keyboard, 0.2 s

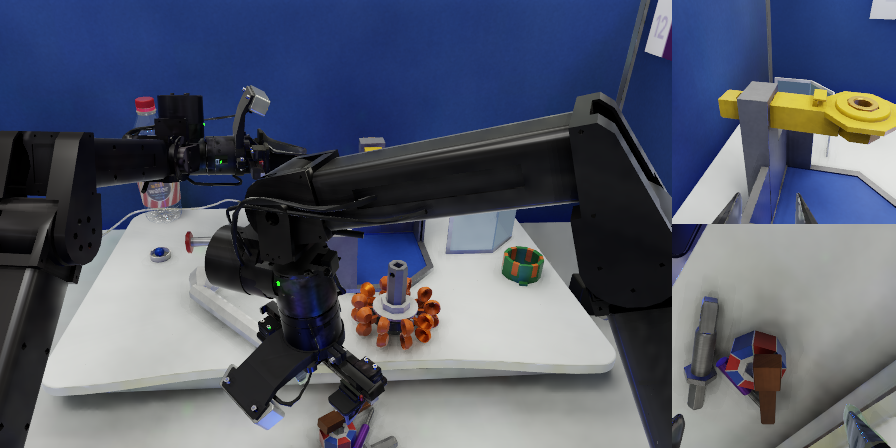R -12 440 420, 10 99 9, -64 0 77, 78. L -56 299 771, 96 8 26, 26 -1 -96, 28. Camera 465, 0 48 88, 100 0 0

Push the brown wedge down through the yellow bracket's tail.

R> d1 f7 x40
